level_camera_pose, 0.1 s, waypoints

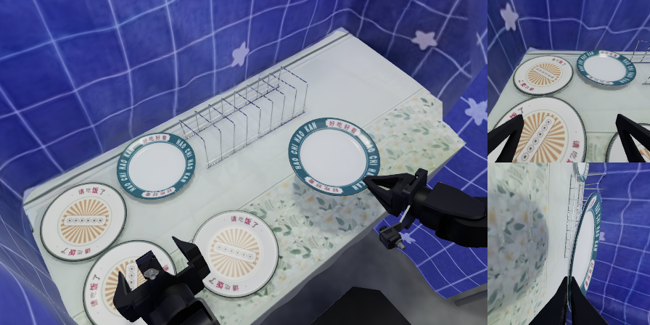R 241 584 316, -68 38 63, -28 -93 25, 3. L -160 595 170, -56 36 75, 80 0 60, 99. Camera 707, 0 85 52, 100 0 0
R560646329432538563472407525003 L460649292444536575580500560099

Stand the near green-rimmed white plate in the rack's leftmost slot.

R550639334433529568501408540000
